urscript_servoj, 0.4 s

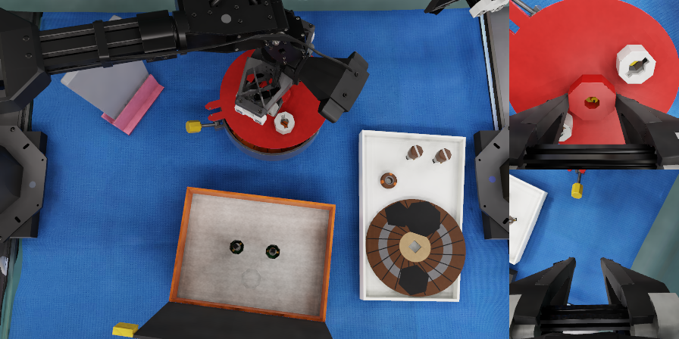R joints -51 -9 15 15 79 -79, 217 -224 244, -11 27 -96, 91 41 0, 25. L joints 15 29 -21 0 74 44, 127 -24 136, 0 -3 -100, -87 50 -2, 44. Camera -141 -7 792, 21 2 -98, 1 -100 -2
servoj([-0.8832, -0.1552, 0.2644, 0.2625, 1.3759, -1.3827]) # right
rq_move(162) # right
servoj([0.2616, 0.5050, -0.3593, 0.0026, 1.2884, 0.7681]) # left
rq_move(93) # left

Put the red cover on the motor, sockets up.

rq_move(157) # right
servoj([0.2626, 0.5216, -0.3158, 0.0009, 1.2513, 0.7656]) # left
rq_move(255) # left
